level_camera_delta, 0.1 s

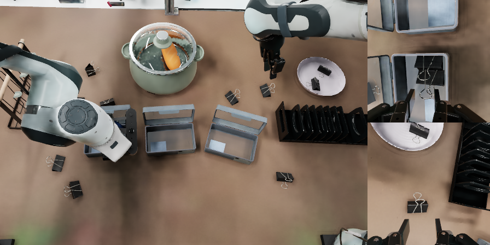R 330 751 583, 23 94 -24, 21 -29 -93, 43. L -191 807 341, -1 96 27, 7 27 -96, 33. Camera 863, 4 89 45, 100 -4 0

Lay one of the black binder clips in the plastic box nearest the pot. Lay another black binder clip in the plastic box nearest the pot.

R506501504500504499499 L500469496500500500501
